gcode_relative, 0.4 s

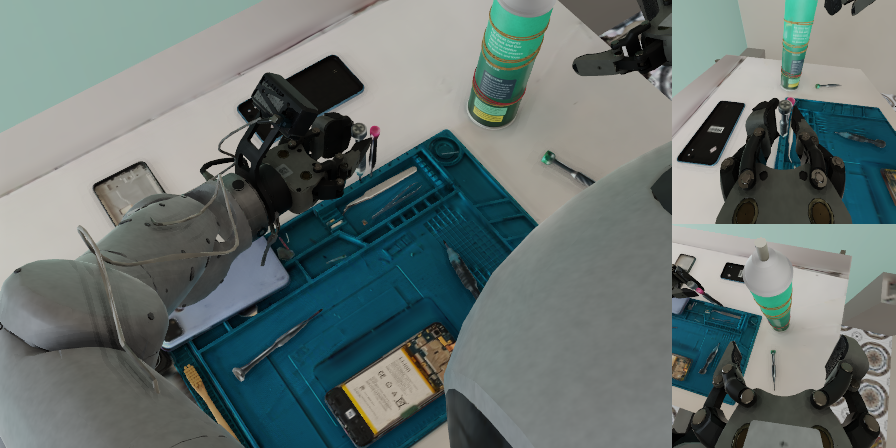R 352 -352 198, 78 20 -59, 24 -97 0, 121. L 441 -82 111, 9 -99 -13, -99 -10 8, 16. Camera 29 236 858, 39 -28 -88, -58 -82 0

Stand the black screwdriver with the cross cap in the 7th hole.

T2 G91 G1 X-0.6 Y-0.2 Z-3.6 A0.0 B0.0 C0.0 S9.6
